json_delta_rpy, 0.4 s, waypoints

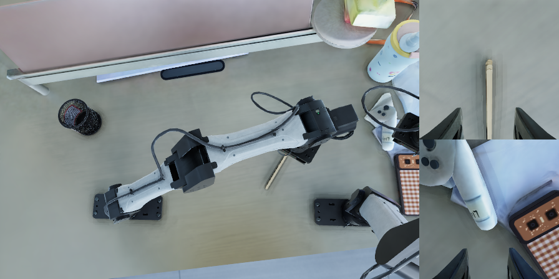R 178 -414 106, 13 -8 -99, -52 -85 0, 32. L 161 -144 64, -1 2 -100, -52 -86 -1, 42. Camera -7 -7 860, 24 10 -97, 3 -100 -10

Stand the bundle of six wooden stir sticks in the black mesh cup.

{"right": {"position": {"x": -0.1, "y": -0.1, "z": -0.1}, "rotation": {"roll": 0.0, "pitch": 0.0, "yaw": -0.1}}, "left": {"position": {"x": -1.4, "y": 4.2, "z": -31.2}, "rotation": {"roll": -0.2, "pitch": -0.1, "yaw": 0.0}}}
